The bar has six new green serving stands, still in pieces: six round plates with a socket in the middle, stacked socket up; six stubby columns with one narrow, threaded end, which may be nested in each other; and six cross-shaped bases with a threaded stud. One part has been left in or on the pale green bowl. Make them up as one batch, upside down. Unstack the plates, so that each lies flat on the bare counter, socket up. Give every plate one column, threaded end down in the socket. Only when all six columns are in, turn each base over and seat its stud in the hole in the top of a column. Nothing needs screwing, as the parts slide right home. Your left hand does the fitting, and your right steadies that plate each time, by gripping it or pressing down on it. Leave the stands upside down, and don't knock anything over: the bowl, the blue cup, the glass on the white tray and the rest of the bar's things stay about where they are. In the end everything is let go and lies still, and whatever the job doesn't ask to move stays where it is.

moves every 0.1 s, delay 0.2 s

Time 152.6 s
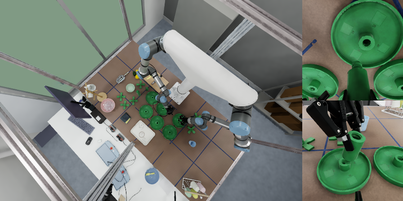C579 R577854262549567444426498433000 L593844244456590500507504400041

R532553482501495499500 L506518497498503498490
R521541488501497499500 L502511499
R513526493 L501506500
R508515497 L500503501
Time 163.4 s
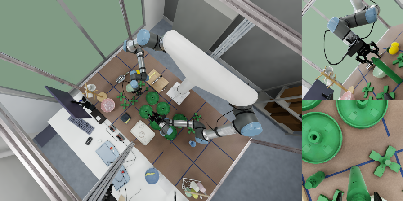C579 R455832341500600500410500456059 L493795272430515570554575538088

R499503500500500500460
R499501500500500500460
hold
R500493500500500500460
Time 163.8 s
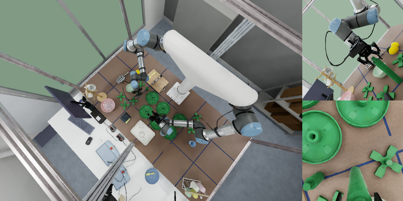C579 R455833341500600500410500456045 L493796272430515570554575538088

R500486500500500500460
R500479500500500500460
R501473499500500500460
R501466499
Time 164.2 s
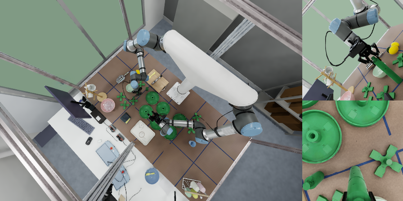C579 R455832342500600500410500456041 L493796272430515570554575538088

R501462499
R509456484489497499490
R517452470478495498490
R529451449463491497490
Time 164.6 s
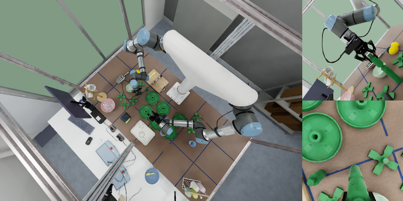C579 R455824341500600500410499456041 L493796272430515570554575538088

R538450433451488496490
R544450422443487496490
R548449416438485496490
R550449414435485495490
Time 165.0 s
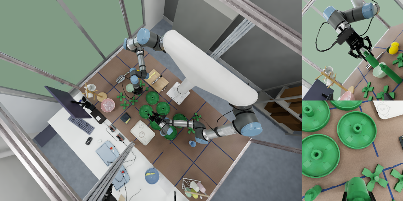C579 R463812325503593463415483450041 L493795272430515570554575538088

R552448412433485495490
R551450415436485494490
R549453418439486494490
R540465431453489495490
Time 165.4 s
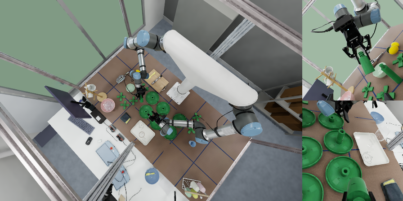C579 R472803307511568427420462453041 L493795272430515570554575538088

R530478444467493496490
R519488463481496498490
R511494477490498499490
R506497487495499499490
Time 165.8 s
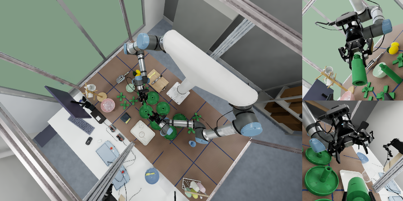C579 R481796291520536409422449463041 L493795272430515570554575538088

R503498493
R502498496
R501498498
hold
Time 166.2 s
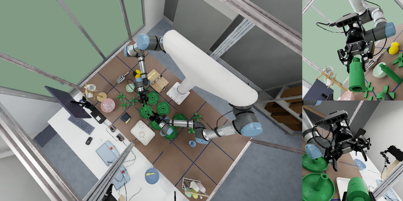C579 R482795287521532407422448465041 L493795272430515570554575538088

hold
hold
hold
L494501506500501500472
L488501512500501500472
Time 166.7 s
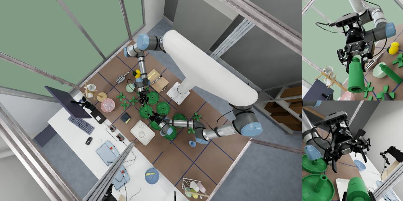C579 R482795287521531407422448465041 L493795272430515570554575538088

L480503520499501500472
L474505527
L472506530499501500487
L471507529
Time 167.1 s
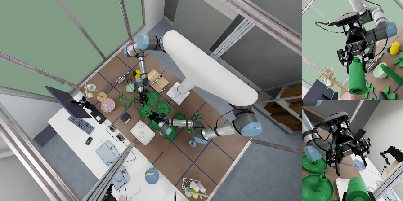C579 R482795287521531407422448465041 L489796276430515570554576538060

L477506524
L482505519
L489503513
L494502508
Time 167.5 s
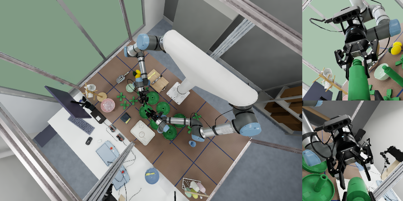C579 R482795287521532407422448465041 L484797281430515570554576537060

L497502505500500500460
L499501503500500500460
L499501502500500500460
L500501502
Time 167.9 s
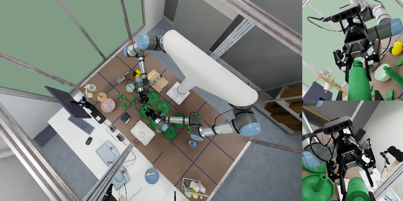C579 R482795288521532407422448465041 L482797283430515570554576537060

L500501501500500500460
L500501501500500500460
R501501500500500500522 L500501501500500500460
R501500500500500500522 L500500501500500500460
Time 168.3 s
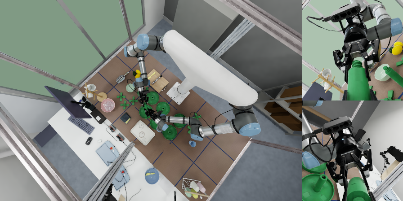C579 R482795287521531407422448465041 L482797283430515570554576537041

R501500500500500500522
R501500500500500500522
R499497508500500500518 L502503493
R497494515 L504505484
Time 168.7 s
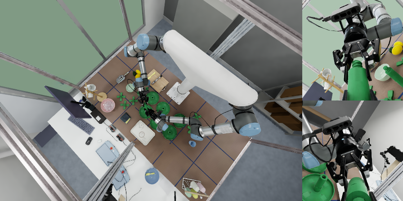C579 R482795287521532407422448465061 L482797283430515570554576537041

R491497528505501499460 L503514480490498502490
R486502538510501497460 L501522478481497504490
R480530526526503491460 L497535482463496507490
R476557512540504486490 L494545486448496510490
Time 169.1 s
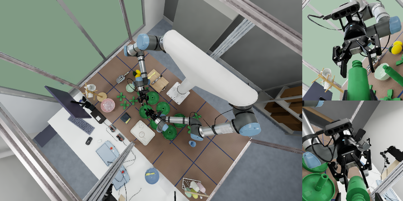C579 R481795293521535409421451463055 L482800280429519568552579532041

R474581497552506481460 L492552490436501510490
R472595487560507478468 L492557494428506508490
R471603482565508476478 L493559495424513504490
R470604480567508476478 L494559497423519499490
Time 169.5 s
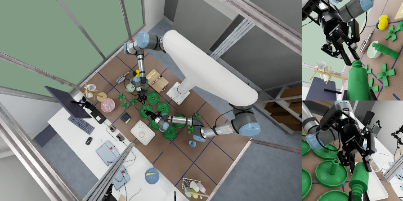C579 R475813293525564427415479452018 L479812277425542552544589491042

R471603478568508475486 L495557499424527494490
R472602478568508475500 L495555497426533490490
R475602479566508476500 L494552497429539485490
R478599479563508476500 L494551497433543481490
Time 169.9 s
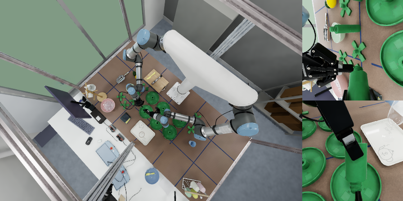C579 R468837289535587465412518456000 L477824277432567531539569439042

R489590485547507482500 L496553497442542479490
R500581490532506487500 L497555497450539479490
R506562495519504492500 L499552498465528484490
R509549499510502496500 L500547498478519489490
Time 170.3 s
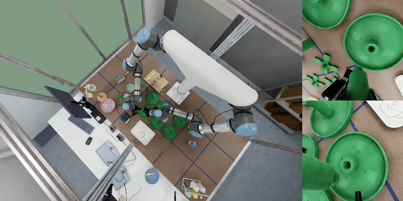C579 R464863284551586506417551479000 L475839276453588506515515402042

R507531500505501498500 L500536499488510494490
R505519501 L500527499495505497490
R503510501 L500517499498502498490
R502505500 L500510500
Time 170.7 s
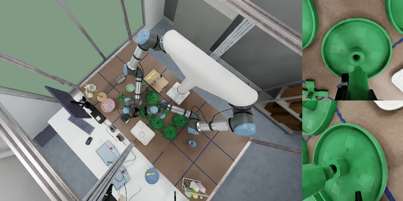C579 R465872284553584511418554483000 L475848276459591499504501400042

R501502500 L500505500
L500502500
hold
hold
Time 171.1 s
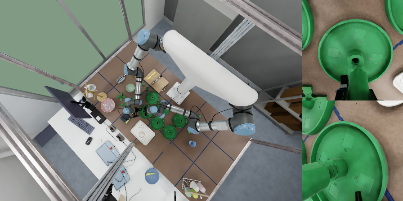C579 R465873284553584511418554483000 L475850276460592499503500400042

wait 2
L500499500501500496490
L500499501501500492490
L501498501503499484490
L500496500504499478490
L500498500503499479490
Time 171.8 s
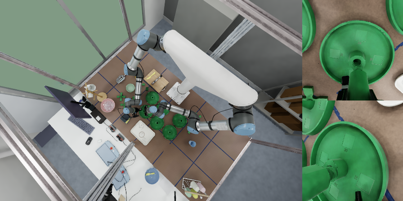C579 R466873284553584511418554483000 L476850277466594500503501400042

L500500500503499483490
L500501499502499489490
L501501499501499494490
L500500498500499497490
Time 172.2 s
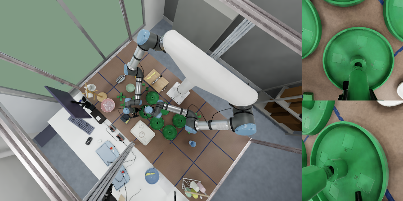C579 R466873284553584511418554483000 L476850277480598502504503400042

L500500498
L500499498
L500499498
L500499498
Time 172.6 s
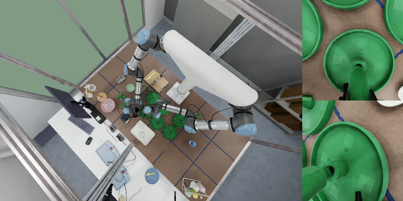C579 R466873284553584511418554483000 L476850277482598503504503400042

L500499498
hold
hold
hold
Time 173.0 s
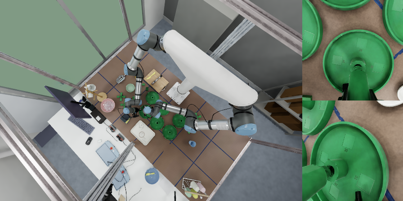C579 R466873284553584511418554483000 L476850277482598502505503400042

hold
hold
hold
hold
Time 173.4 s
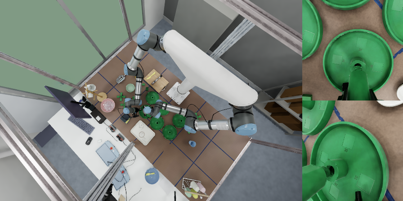C579 R466873284553584511418554483000 L476850277482598502505503400042

R500503500
R500506500
R500507500 L501503499
R500507500 L502504499
R501506499 L502505499
R501505499 L502506499
R501504499 L502507500
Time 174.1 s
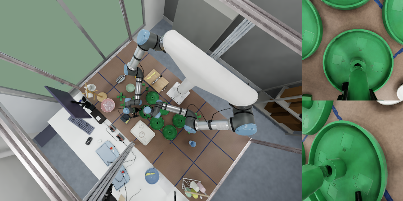C579 R465875285553584511418554483000 L476850277482598502505503400042

R501503500 L501508500
R501503500 L501508501
R501503500 L500508501
R501503500 L497506502
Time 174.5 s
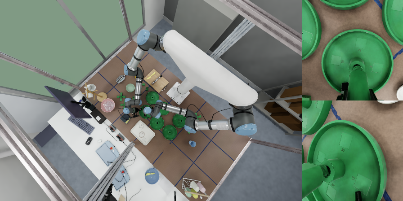C579 R465875285553584511418554483000 L476852276482598502505503400042

R501502499 L495504502
R501502500 L497505502500501501490
R501502500 L500506502500500503490
R501502500 L503505502500500506490
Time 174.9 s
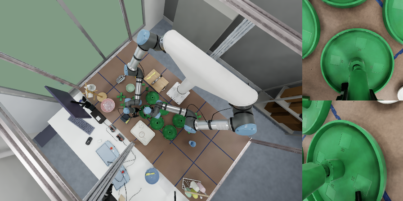C579 R465876284553584511418554483000 L475853276482598502505503400041

R501502501 L506505502499500509490
R501502501 L509505503499500512490
R501502501 L511506503499500515490
R501502501 L512508503498500517490
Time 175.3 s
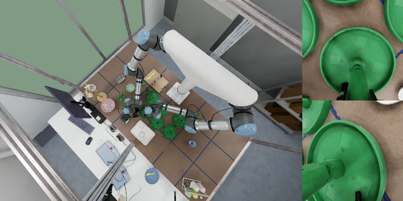C579 R465876284553584511418554483000 L476854276476597502504503400041

R501502501 L512509503498500518490
R501502501 L511511503498500516490
R501502501 L510512503499500513490
R501502501 L507511502499500509490
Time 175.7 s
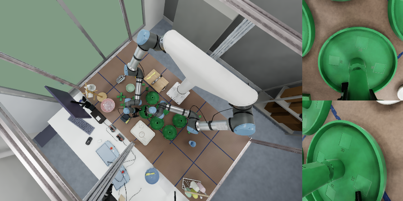C579 R465876284553584510418554483000 L479856277462592500504502400041

R501502501 L505510502500500506490
R501502501 L503507502500500503490
R501502501 L502505502
R501502501 L501503502
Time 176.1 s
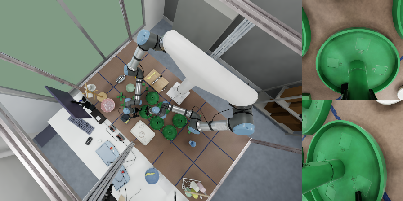C579 R465876284553584510418554483000 L480858277456590500504502400041

R501502501 L502503502
R501502501 L502503502
R501502501 L502503502
R501502501 L502503502
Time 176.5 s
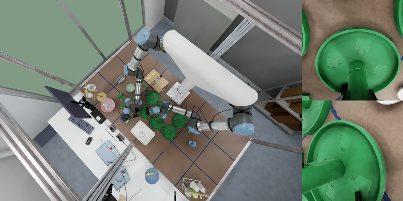C579 R465876284553584510418554483000 L480858277455589500504502400041

R501502501 L502503502
R501502501 L502503501
R501502501 L502503501
R501502501 L502503501
R501502501 L502503501
R501502501 L502502501
R501502501 L502502501500501499519
R501502501 L502502501500501499519
R501502501 L504494501500501499519
R501502501 L505485501500500499519
R499495501 L509466501503498501515
